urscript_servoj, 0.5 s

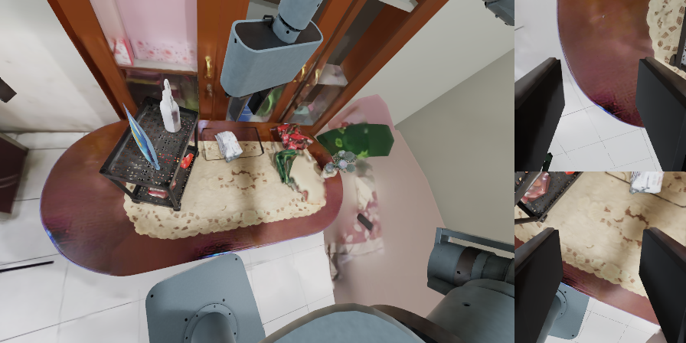R joints 67 68 -7 -92 108 88 53, 589 -182 495, 13 4 -99, 28 -96 -1, 45. L joints -49 72 6 -62 -99 91 -14, 785 286 384, 0 0 -100, -49 -87 0, 42. Base. Head -27 68. Camera 339 -22 785, 30 -40 -86, -34 -89 29
servoj([1.1608, 1.1825, -0.1149, -1.6144, 1.8879, 1.5278, 0.9289]) # right
rq_move(125) # right
servoj([-0.8577, 1.2550, 0.1113, -1.0780, -1.7302, 1.5894, -0.2481]) # left
rq_move(134) # left
set_base([0.000, 0.000, 0.0000])
set_head([-0.4784, 1.1873])

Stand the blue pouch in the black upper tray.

halt
